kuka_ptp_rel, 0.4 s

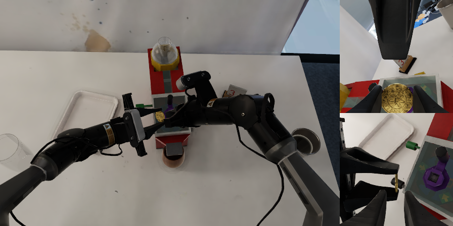R joints 22 88 -81 33 53 -15, 324 -29 283, 34 63 -70, 55 -73 -40, 18. L joints -25 86 -49 69 -37 -16, 334 12 246, 50 -82 -28, -75 -25 -61, 33. Camera -5 -18 854, 50 0 -86, 2 -100 1

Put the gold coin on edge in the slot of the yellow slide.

R: PTP_REL {A1 -0.03, A2 -0.04, A3 0.04, A4 0.05, A5 -0.01, A6 -0.08}
R: GRIP(18.2)
L: PTP_REL {A1 0.07, A2 0.07, A3 0.18, A4 -0.50, A5 -0.30, A6 0.60}
L: GRIP(27.8)
